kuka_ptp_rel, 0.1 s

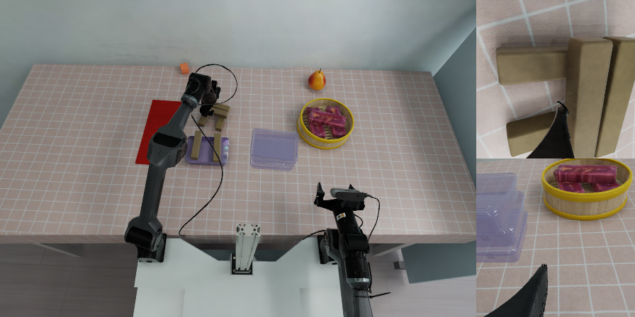R joints -2 1 1 -2 26 5, 169 -305 124, 91 -3 -40, -6 -100 -5, 100. L joints -17 142 -135 -1 67 -90, 548 124 71, 32 -12 -94, 90 -27 34, 68. Camera -183 18 999, 46 0 -89, 1 -100 1

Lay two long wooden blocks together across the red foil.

L: PTP_REL {A1 -0.03, A2 0.90, A3 0.19, A4 0.16, A5 -0.82, A6 0.08}
L: GRIP(74.0)
